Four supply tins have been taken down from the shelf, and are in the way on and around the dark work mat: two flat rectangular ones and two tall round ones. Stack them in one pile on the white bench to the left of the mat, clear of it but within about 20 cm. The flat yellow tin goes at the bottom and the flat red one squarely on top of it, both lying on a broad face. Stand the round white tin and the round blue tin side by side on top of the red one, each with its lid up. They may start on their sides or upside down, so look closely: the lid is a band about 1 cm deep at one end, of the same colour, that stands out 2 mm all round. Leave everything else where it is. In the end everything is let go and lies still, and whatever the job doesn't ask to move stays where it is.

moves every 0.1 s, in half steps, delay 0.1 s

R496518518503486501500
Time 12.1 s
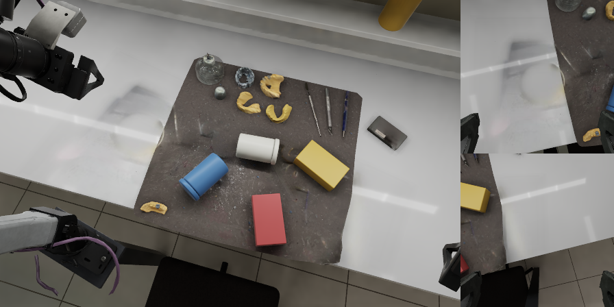C569 R593612250523588542588501452090 L434613334521587544590501455090

R494538538507470502500
R489556553510458503500
R486558564516450503500
R487552570520446502500
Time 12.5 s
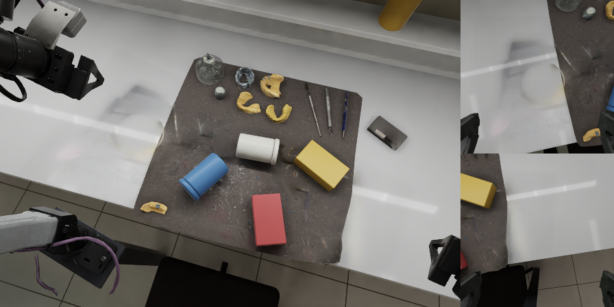C569 R592621255514588546594504465090 L434613334521587544590501455090

R485550573522444501500
R485550571523446498500
R482550570523446498500
R480550571523448498500
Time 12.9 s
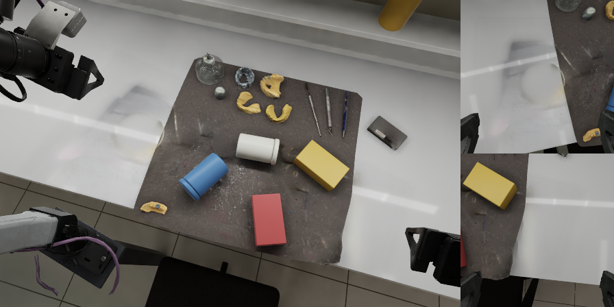C569 R590631263500584554599507488090 L434613334521587544590501455090

R480548571523448500500
R476550570523448500500
R473550569522448501500
R471550569522448501500
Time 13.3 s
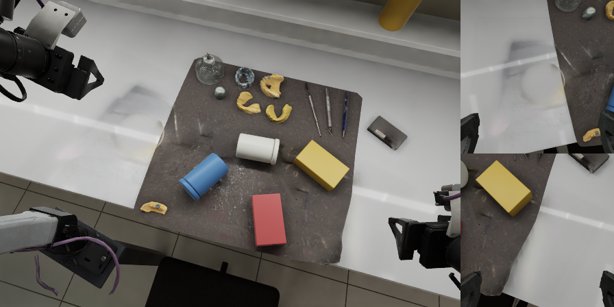C569 R589641273487580558599508511090 L434613334521587544590501455090

R471550568522448501500
R469554564522448503500
R468554560520448503500
R468554560520446503500
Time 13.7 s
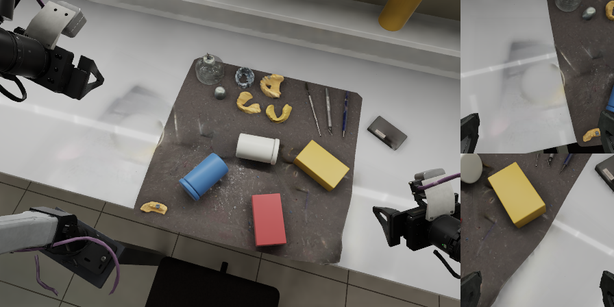C569 R587652282473576559594508534090 L434613334521587544590501455090

R466552561522444503500
R469542564525444504500
R471536561527444503500
R475518543522458503500
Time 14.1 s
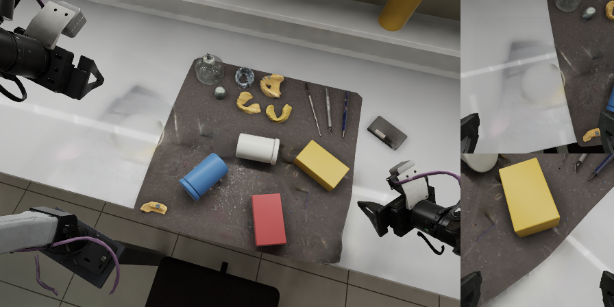C569 R584663291457572555583506556090 L434613334521587544590501455090

R471516533518466504500
R468516528515472505500
R468520530513474508500
R472520523510480509500
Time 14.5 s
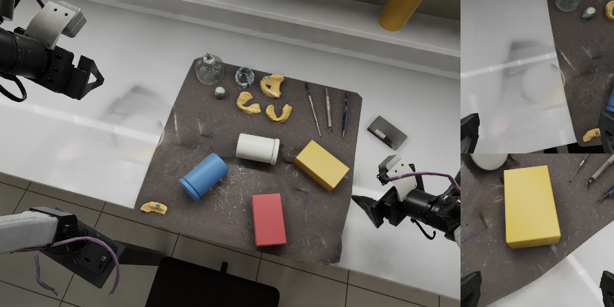C569 R582668296451569553574501567090 L434613334521587544590501455090

R474514516507486508500
R476508515507490508500
R476506515505490507500
R475510513503492509500
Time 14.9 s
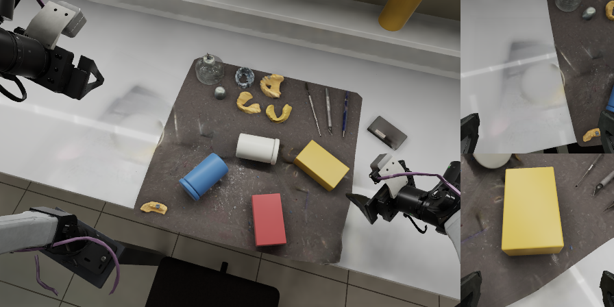C569 R580670298449567553571499571090 L434613334521587544590501455090

R476512510501492510500
R479510512503494508500
R478510510503494508500
R479506507501494508500
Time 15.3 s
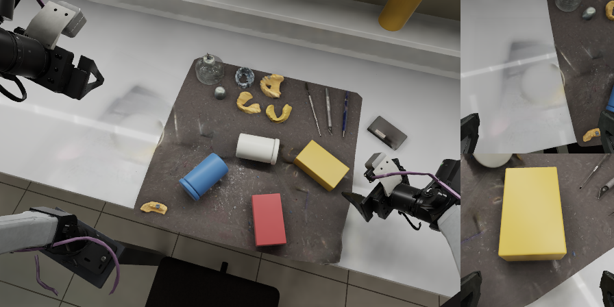C569 R579673300448567553569498572090 L434613334521587544590501455090

R482504502499496509500
R483504500500496511500
R485502499500496511500
R483502500500496511500
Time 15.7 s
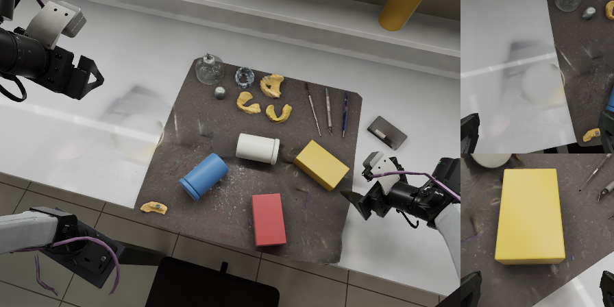C569 R579673300448567553569497572090 L434613334521587544590501455090

R484502497497496510500
R487500498499498509500
R489496498498498507500
R493496498
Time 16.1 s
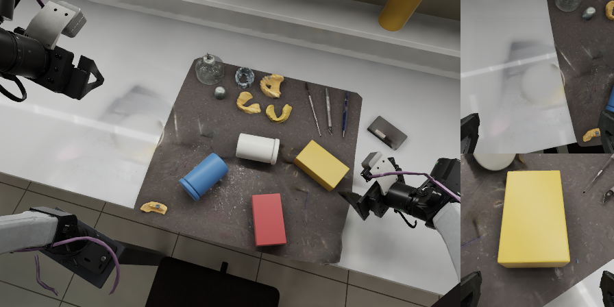C569 R577673300445565552568499573090 L434613334521587544590501455090

R496498499
hold
hold
hold
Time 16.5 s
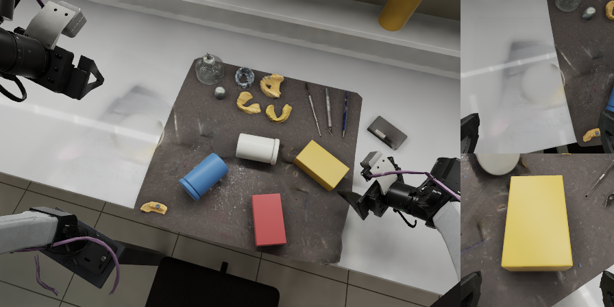C569 R576673300444564552568501573090 L434613334521587544590501455090

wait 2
R489514506
R477528514
R469540521
R471546521
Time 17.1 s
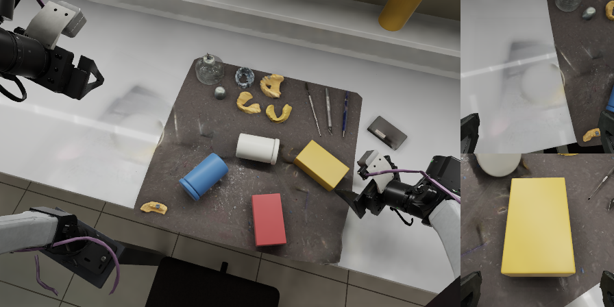C569 R573675302442564551567501574090 L434613334521587544590501455090

R481544517
R496528512
R500524511501504496500
R500522511501504496500
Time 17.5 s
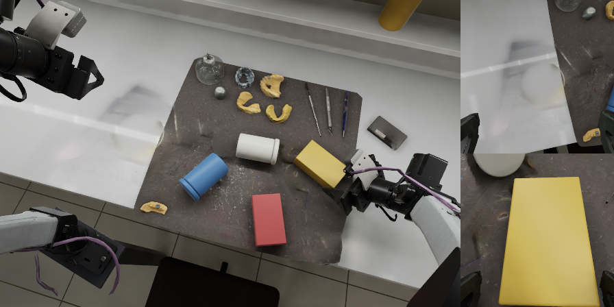C569 R570679304441563550567502575090 L434613334521587544590501455090

R497526510499504496500
R496526508498504494500
R498526507498504494500
R498526505498504494500
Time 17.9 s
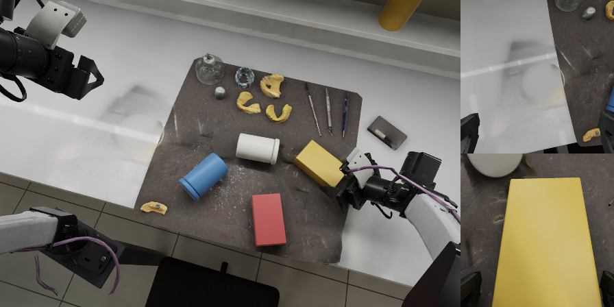C569 R568681306441563550566502575090 L434613334521587544590501455090

R499528504499504496500
R503524501499504496500
R504518499499504496500
R505514496498504494500
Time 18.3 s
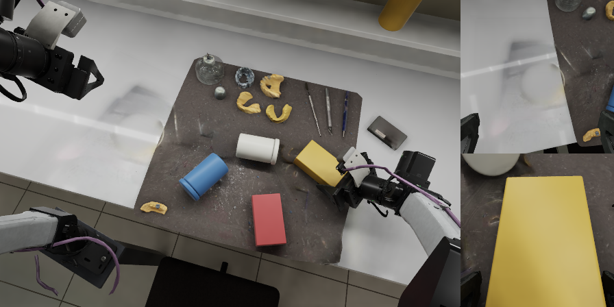C569 R567683307441563551566502575090 L434613334521587544590501455090

R505512496498504494500
R505512496498504494500
R505512496499504496500
R505508496
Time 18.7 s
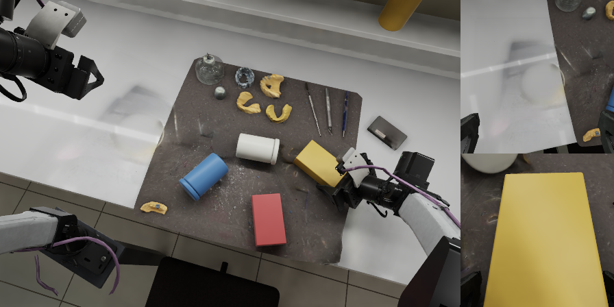C569 R567685306442564551567502574090 L434613334521587544590501455090

R504502501
R504498501
R503498501
hold
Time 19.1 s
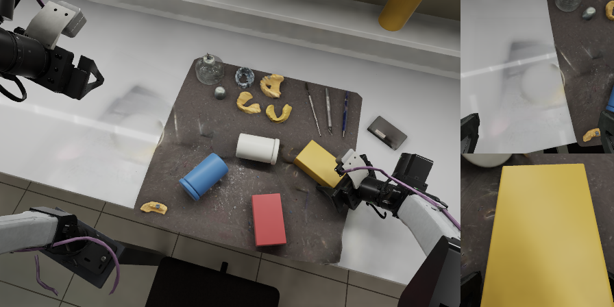C569 R568685306443565551568501574090 L434613334521587544590501455090

hold
hold
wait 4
R500496500500500500468
R500496500500500500468
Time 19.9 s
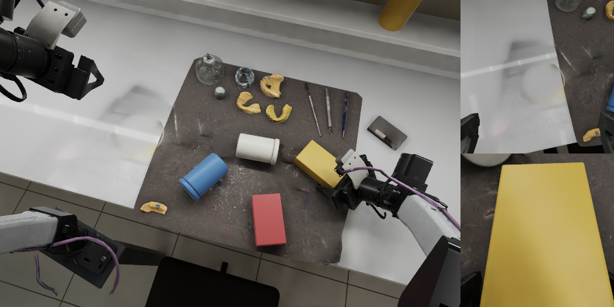C569 R568685306444565551568501573075 L434613334521587544590501455090

R500496500500500500482
R500496500500500500488
R501496502500500500488
R501496502500500500488
R498466513510498503490
R495438523518494504490
R489394523518494504490
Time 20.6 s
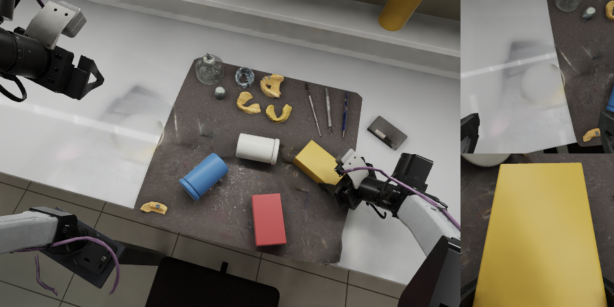C569 R568685306444565551568501573070 L434613334521587544590501455090

R483352525519494506490
R465324527518494504490
R466358523517494505490
R447374512511494507490
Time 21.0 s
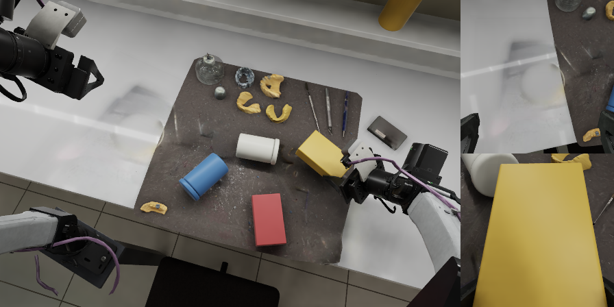C569 R566666309444563554567496574070 L434613334521587544590501455090

R436410504500494506490
R423420504497494503490
R416422508499496496490
R417426512502498493490
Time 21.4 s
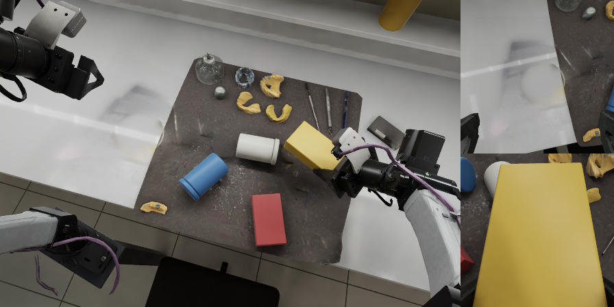C569 R554659308441565549564501577070 L434613334521587544590501455090

R421436515503500490490
R423446521503502490490
R423456527506504492490
R423456533507506491490
